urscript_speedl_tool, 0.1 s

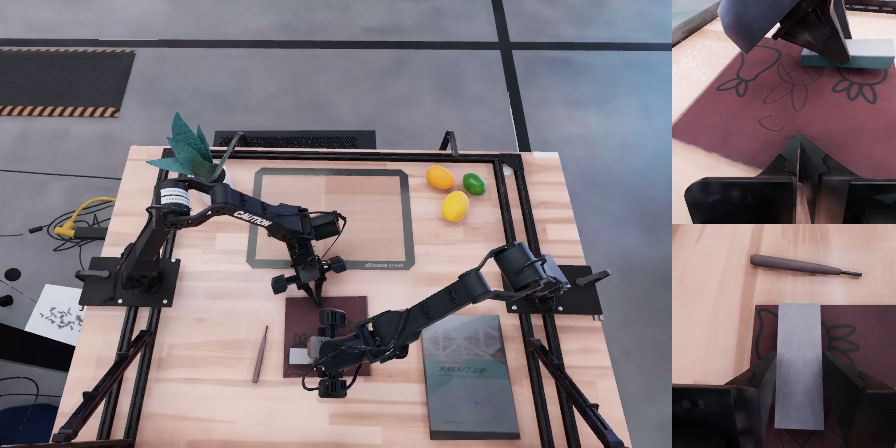R -48 970 140, -66 75 0, 0 -1 100, 33. L -38 984 264, 29 56 -78, -94 3 -33, 0. Camera 1001, 0 90 43, 100 -1 0

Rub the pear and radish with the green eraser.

speedl(in_tool([0.024, -0.004, 0.021, -0.07, 0.03, -0.01]), a=5) # right
rq_move(255) # right
speedl(in_tool([0.000, 0.000, 0.000, 0.00, 0.00, 0.00]), a=5) # left
rq_move(255) # left
